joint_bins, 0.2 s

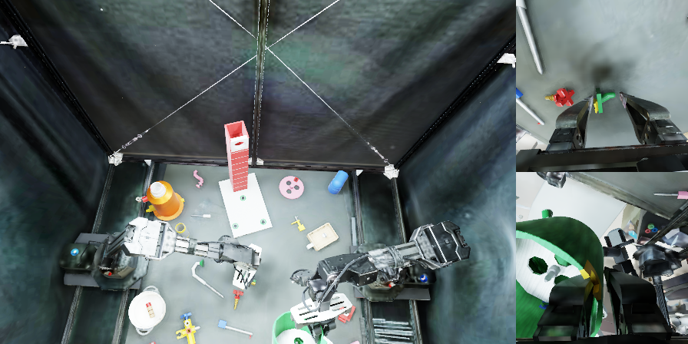R joints 15 -11 3 36 87 87, -220 -181 323, -60 -2 -80, 28 -94 -18, 4. L joints -1 30 -2 -3 61 -158, -26 0 17, -5 1 -100, 92 -38 -5, 50. Camera -207 7 1226, 44 -2 -90, 4 -100 4

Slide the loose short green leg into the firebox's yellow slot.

128 128 128 128 128 128 0 128 126 129 128 127 128 205
